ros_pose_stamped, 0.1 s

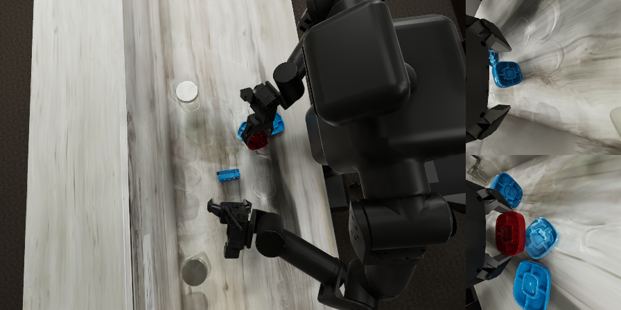R 162 -69 60, 11 44 -89, -93 -28 -25, 89. L 300 152 103, 12 -43 -89, 97 -13 19, 107. Camera 286 166 1024, -3 -19 -98, -99 12 0
right_pose: {position: {x: 0.1624, y: -0.0689, z: 0.0602}, orientation: {x: -0.794, y: 0.560, z: 0.084, w: 0.219}}
right_gripper: {position: 0.0892}
left_pose: {position: {x: 0.3000, y: 0.1522, z: 0.1032}, orientation: {x: 0.746, y: 0.624, z: -0.097, w: 0.210}}
left_gripper: {position: 0.1066}

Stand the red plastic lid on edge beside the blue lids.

right_pose: {position: {x: 0.1755, y: -0.0680, z: 0.0660}, orientation: {x: -0.832, y: 0.494, z: 0.058, w: 0.245}}
right_gripper: {position: 0.0777}
left_pose: {position: {x: 0.3098, y: 0.1846, z: 0.1086}, orientation: {x: 0.776, y: 0.595, z: -0.049, w: 0.202}}
